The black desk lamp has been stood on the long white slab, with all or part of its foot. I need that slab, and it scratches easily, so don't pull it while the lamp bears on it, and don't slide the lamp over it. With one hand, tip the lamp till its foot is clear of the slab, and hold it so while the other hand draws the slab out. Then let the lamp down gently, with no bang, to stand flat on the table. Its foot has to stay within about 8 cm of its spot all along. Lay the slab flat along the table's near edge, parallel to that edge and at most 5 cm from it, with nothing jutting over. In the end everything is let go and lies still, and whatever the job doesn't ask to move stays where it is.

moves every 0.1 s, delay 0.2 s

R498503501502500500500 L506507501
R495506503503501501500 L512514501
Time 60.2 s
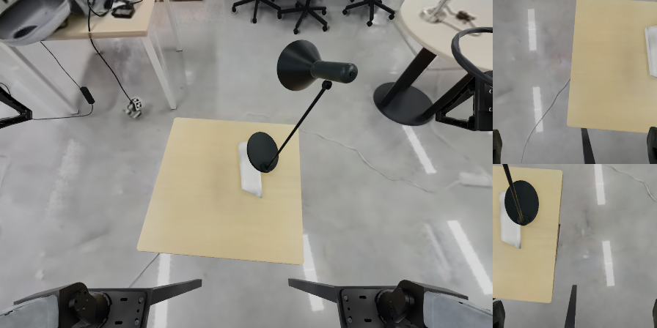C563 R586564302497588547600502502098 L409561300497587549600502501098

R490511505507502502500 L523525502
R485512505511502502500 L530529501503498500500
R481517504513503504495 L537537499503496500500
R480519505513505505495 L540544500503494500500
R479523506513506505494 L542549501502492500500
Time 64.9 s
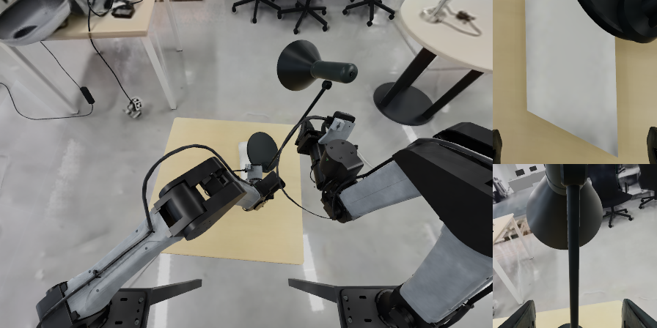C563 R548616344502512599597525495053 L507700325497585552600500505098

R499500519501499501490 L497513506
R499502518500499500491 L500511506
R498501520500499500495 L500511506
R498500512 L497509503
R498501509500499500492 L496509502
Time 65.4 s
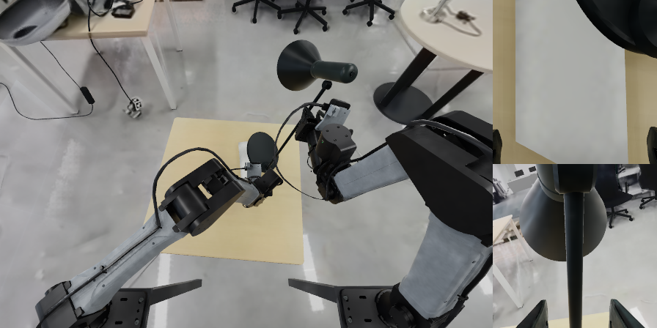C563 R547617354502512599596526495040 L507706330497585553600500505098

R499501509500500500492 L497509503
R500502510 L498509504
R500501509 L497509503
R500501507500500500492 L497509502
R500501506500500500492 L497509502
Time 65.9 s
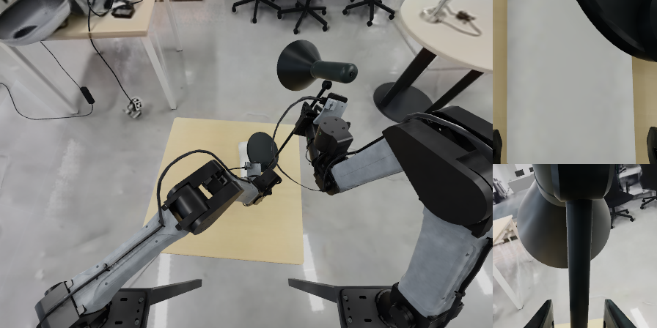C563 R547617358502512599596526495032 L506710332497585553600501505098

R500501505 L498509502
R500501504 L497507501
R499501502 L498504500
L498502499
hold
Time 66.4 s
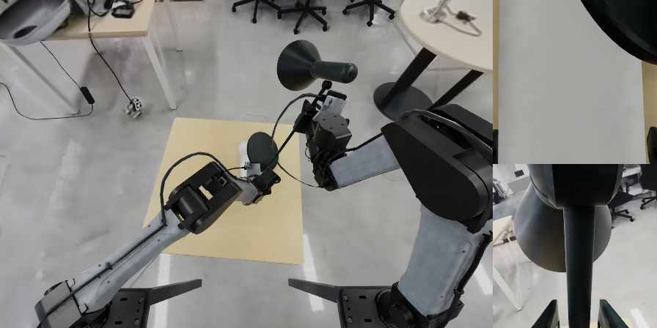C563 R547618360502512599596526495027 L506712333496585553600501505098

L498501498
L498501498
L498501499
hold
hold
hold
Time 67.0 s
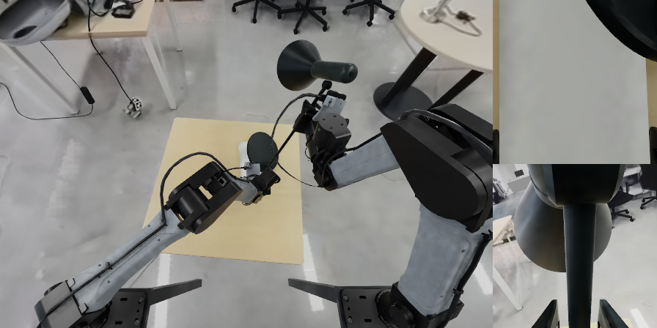C563 R547618360502512599596526495027 L506712333496586552600501505098

hold
hold
R500500500500499500473
R500500499500500500473
R500500499500500500491
R500499498500499500492
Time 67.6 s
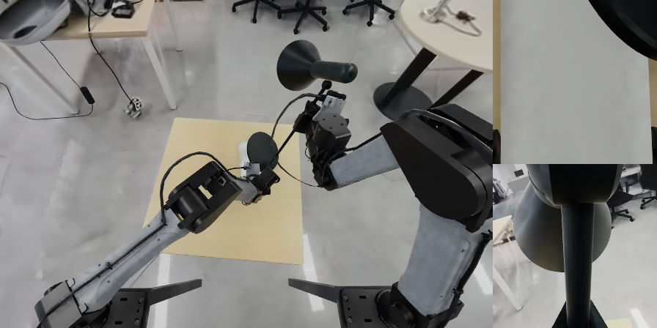C563 R547618360502512599596526495009 L506712333496586552600501505098

R503500498500500501492
R507500499500501502492
R513500499500502504492
R520501500500503506492
R524502500499504509492
R526503500499504511492
R527503499499505512492
R526504498499506513492
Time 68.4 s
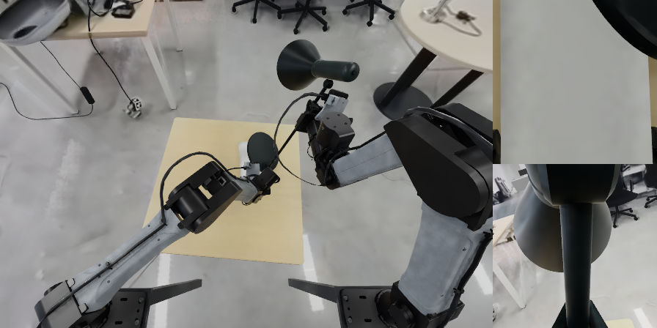C563 R549618361499512599596528498009 L506712333496586551600501505098

R524505497499506513492
R523505497499506513491
R521505497499506513492
R520505496499506513492 L500500500501499500460
R519505496499506513492 L500500500501499500460
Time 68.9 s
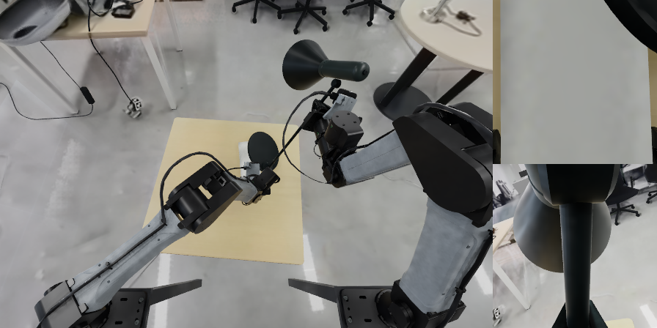C563 R554619362499513599594533497009 L506712333496586551600501505091

R517505496499505512492 L500500500501499501460
R515505496499505511492 L500500500501499501460
R512504496499505511492 L500500500501499500460
R511504495500505510492
R511504495500505510492
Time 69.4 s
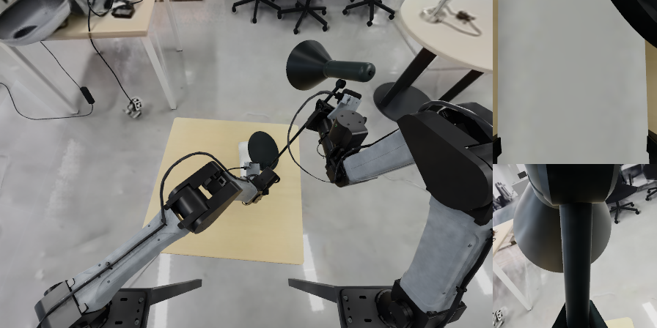C563 R556619362499513599594535496009 L506712333496586551600501505085

R511504495499505510492
R510504497499505510492
R507503497499504509492
R503502498500503507492
R499501499500501506492
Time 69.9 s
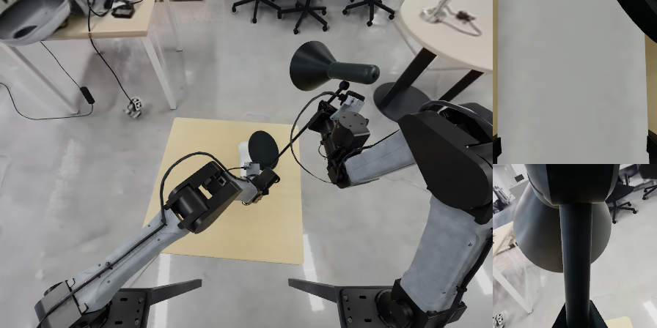C563 R559620361503513599592538492009 L506712333496586551600501505084

R496500499500499504492
R495499500500498504492
R494499500500497503492
R493499500500497503492
R493499500500497503492
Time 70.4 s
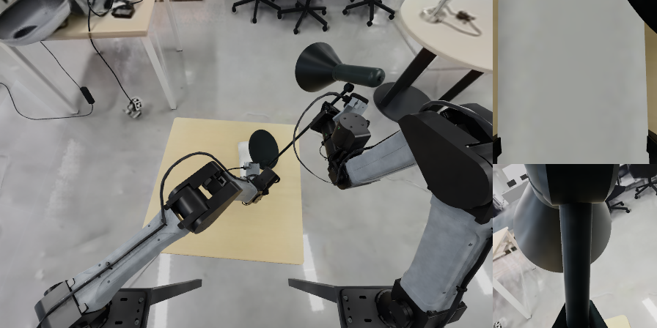C563 R561620361506514599591540489009 L506712333496586552600501506084

R493499500500497502492
R494499500500497502492 L498500494
R495499501500497502492 L496499487
R495499501500498502492 L492499473
R495498501501498502492 L490499459497500501490
R494498500 L494499462495501501490
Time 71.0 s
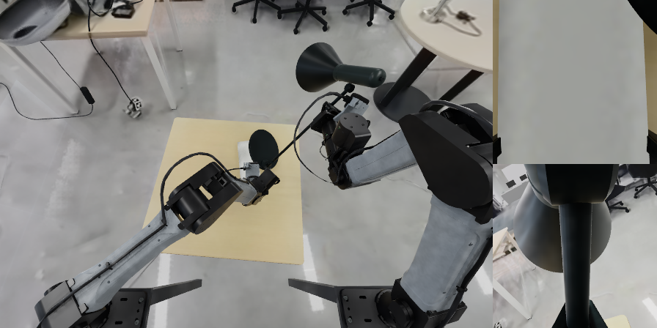C563 R561620361506514599591541489009 L504712330495583555600501508085

R494498500 L498498459495502500490
R495498500 L500498454495503499490
R495499500 L499498447494503499490
R495499500 L502498459494504499490
R495499500 L502497459494504499490
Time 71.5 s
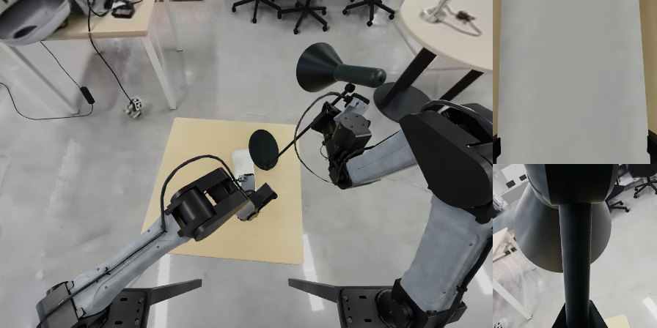C563 R561620361506514599591541489009 L500712316493582557599502510084

R495499500 L501497455493505499490
R495499500 L500497447493505499490
R496499500 L504497459493505498490
R496499500 L502497460493509498490
R496499500 L500496456493513498490
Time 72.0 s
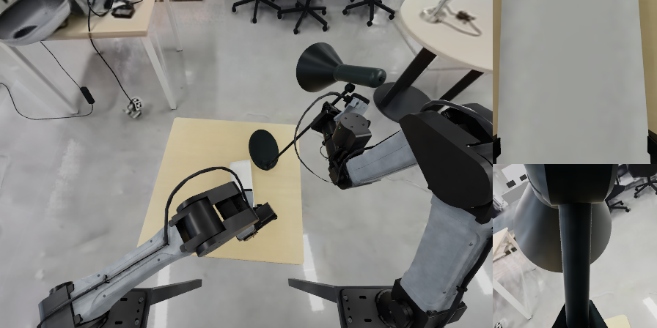C563 R561620361506514599591541489009 L498712304492582557600503508085

R496499500 L499496454493515499490
R497499500 L501495462493521500490
R497499500 L501494471492525500490
R493498500500499500492 L500494478492529502490
R489498500500499498491 L502493481492531502490
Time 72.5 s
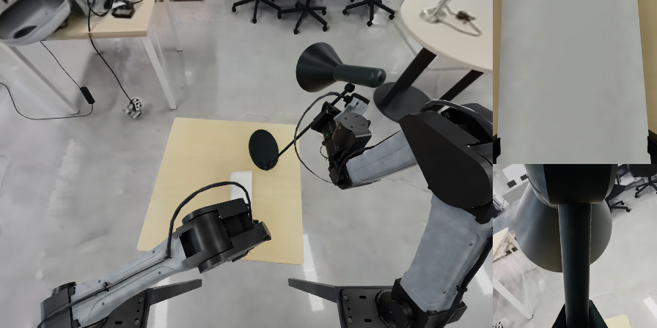C563 R561620361505514599591541489009 L494713291503581558600501492085

R479496500500499495491 L505493483492534502490
R472494501500500492491 L504493484493534502490
R467494502500500490491 L504493486494534502490
R467494502499501490491 L504493486494535502490
R470496502499502489491 L503494486495535501490
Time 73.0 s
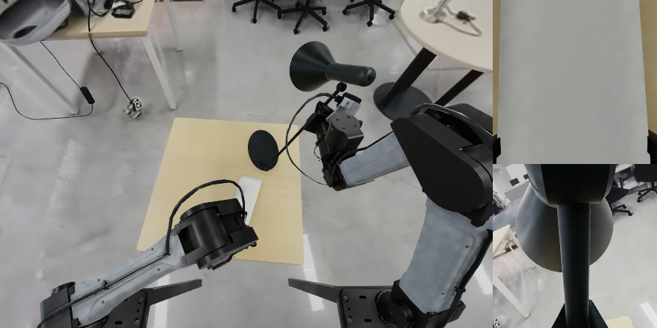C563 R550618360503512599594533493009 L490712287519583552592503461084

R474497503499504489491 L502494486496535501490
R477498503500506488491 L501495484496535501490
R479499503500507488490 L500496484496534500490
R483500504500507488490 L499496484496534500490
R488501504500508489490 L498496482496534499490
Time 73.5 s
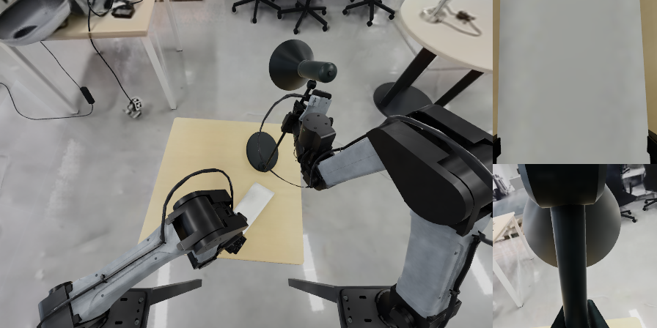C563 R535617359500512599598520497010 L488711285532585542576504435084

R493501504500508491490 L499496480496535499490
R497501505500509491490 L499497478496536498490
R501501505500509492490 L500496477496537498490
R503501505500509493490 L499495476496538497490
R505501505501510493490 L499494475495538497490
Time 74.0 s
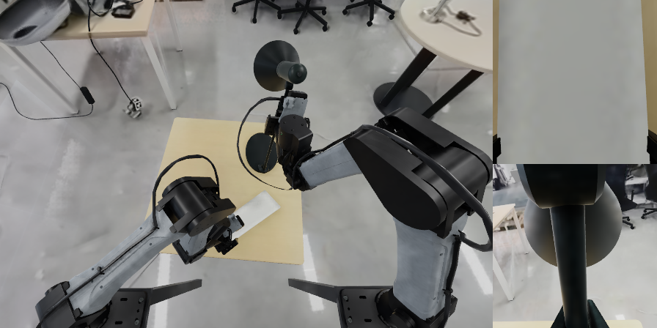C563 R525618359499512599600509499010 L484711284542586529549505413085

R506501505501510493490 L499493474495538496490
R506501504501510493490 L500491475496538495490
R507501504500510493490 L502488477497538494490
R507502504500509493490 L504486482499534493490
R506502503500508493490 L506484487500530492490
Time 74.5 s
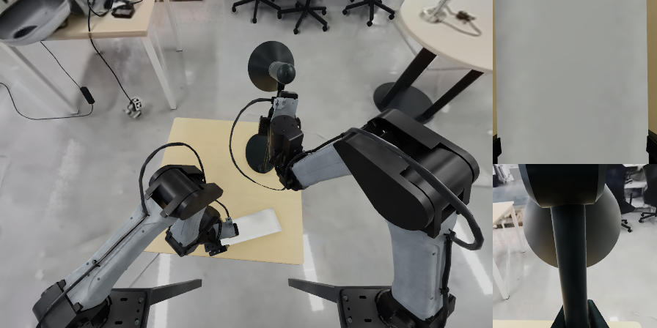C563 R522618359501512599600506498010 L479712279546588510520501402085

R506502502500508493490 L509488490500522492490
R507502501500507493490 L511490493500516492490
R507502501500507493490 L512491494499511492490
R507502501500507493490 L511493495498509493490
R507502501500507493490 L510495496498508493490
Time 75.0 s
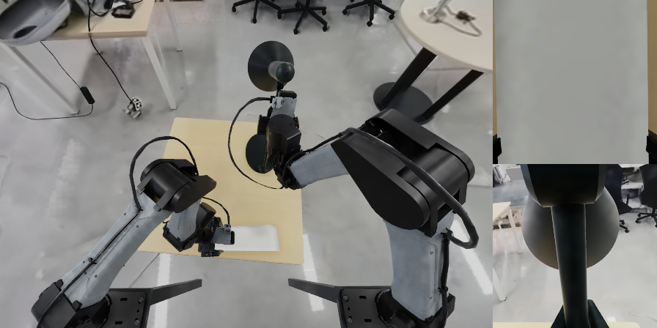C563 R522618360502511599600506497010 L478712276547588501500501400084

R507502501500507493490 L510496496498507493490
R507502501500507493490 L510498496499507493490
R507502501500507493490 L510498496498506494490
R507502501500507493490 L510498496498506494490
R507502501500507493490 L510497496499506494490
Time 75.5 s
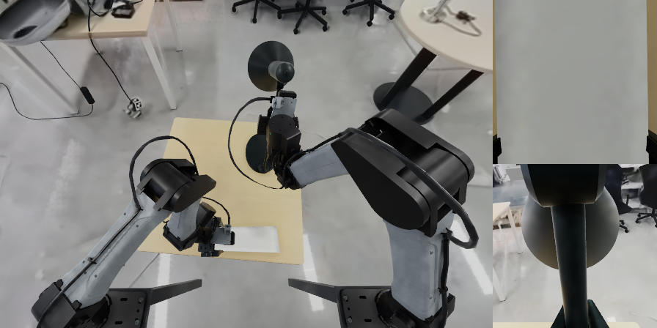C563 R521618360502511599600508497016 L478712276547588500499501400084

R507502501500507493490 L510497496498506494490
R507502501500507493490 L510498496498506494490
R507502501500507493490 L510497496498506494490
R507502501500507493490 L510497496498506494490
R507502501500507493490 L510497496499506494490
R507502501500507493540 L510497496498507494490
R507502500500507493540 L509497496498509494490
R509502500499507489540 L510496496498510494490
R521501504499509484522 L509495496499510494490
R522500501499509483514 L509495496499509494490
R522500497499509483500 L508495496499508495490
R521499483499509482500 L508495496499507495515
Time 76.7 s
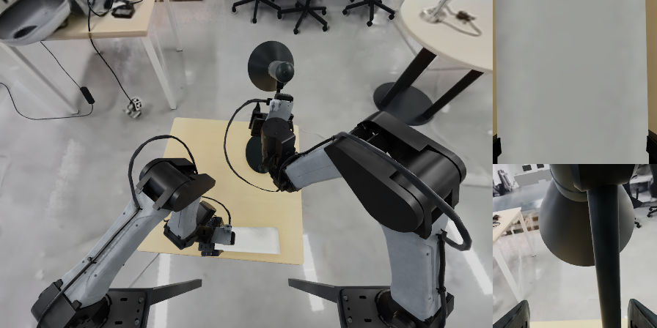C563 R517619358499511599599516500068 L479712276548588498496501400084

R521498470499509482500 L508495496499507495515
R521495457499509482500 L507495495499506495513
R522484454501510483500 L506494493497505495500
R523478458502511484500 L511487500499504494500
R525481462502512484500 L517481509501503492500
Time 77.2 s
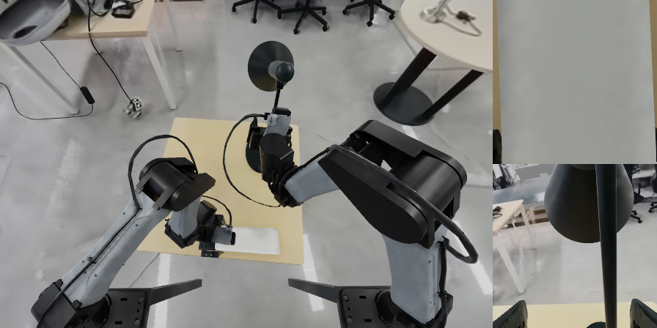C563 R515621345496513599599514502068 L479713277548587498492502400098

R527485471502512484500 L516476512502502493500
R528488478502512483500 L515470512502501494500
R528489489501512483500 L512455511502501494500
R528490495501511483500 L508444509502500495500
R527490499501511483500 L504434508501500495500
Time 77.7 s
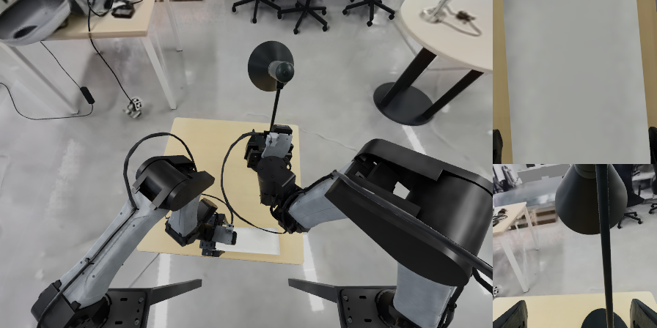C563 R514618333497512599599515501068 L481705277550586496489502401098

R526492499501510482500 L502429509502500495500
R526491500501510483500 L503436510503500494500
R525492500501509482500 L504446509503500494500
R522492500501508483500 L503467505501500495500
R517495501500507484500 L503480503501500496500
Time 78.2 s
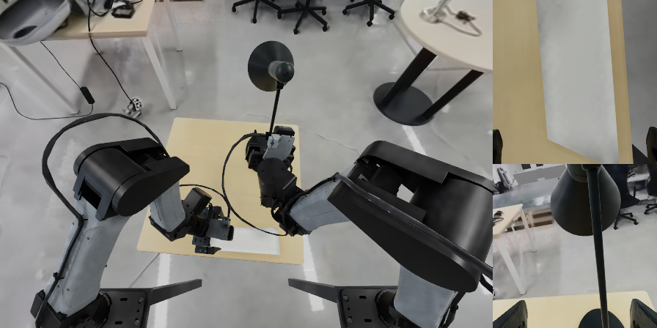C563 R516617332501511599599514498068 L480685278551586497489503401098

R513498501499505486500 L504488502500500496500
R509500502499503488500 L503489501500500496500
R506500502499501490500 L504489502500500496500
R503501501499500492500 L504489502500500496500
R500501500500499495500 L504490503501500497500
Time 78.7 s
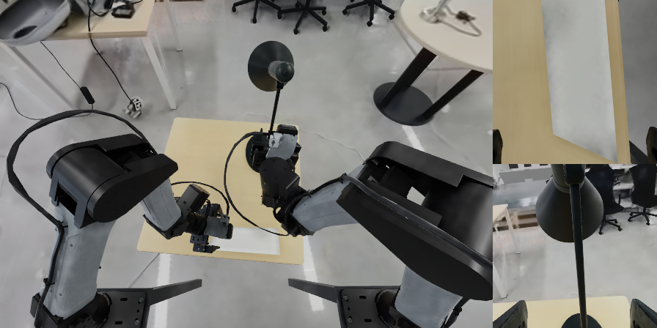C563 R520616332508510599600504492068 L480682278552585497489503401098

L503493502
L501497500
hold
hold
hold
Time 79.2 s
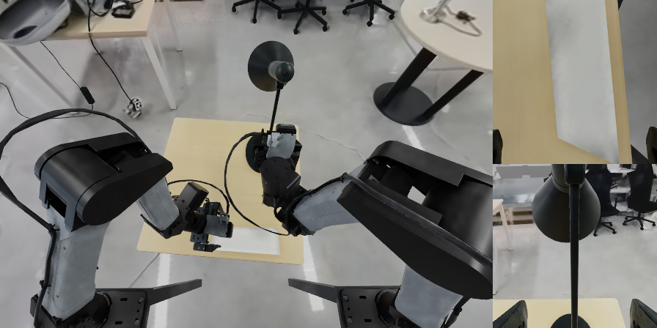C563 R520616332508510599600500492068 L480680279554584497489504401098

R499502500
R499502500
R499502500
R499502500
R499502500
R499502500
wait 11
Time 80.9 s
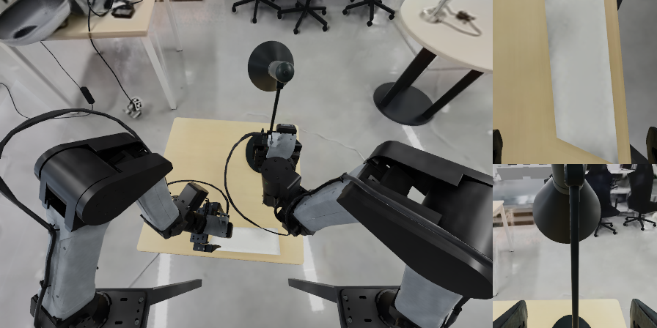C563 R520616332508510599600500492068 L480680279554584497489504401098

hold
hold
hold
hold
hold
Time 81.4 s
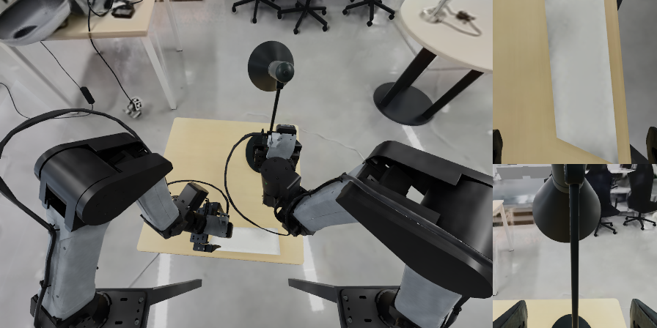C563 R520616332508510599600500492068 L480680279554584497489504401098

hold
hold
hold
hold
hold
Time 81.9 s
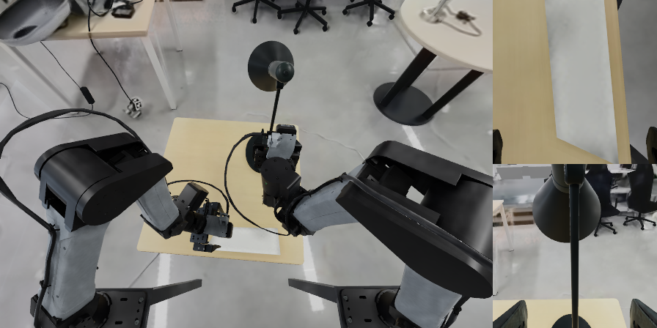C563 R520616332508510599600500492068 L480680279554584497489504401098

done
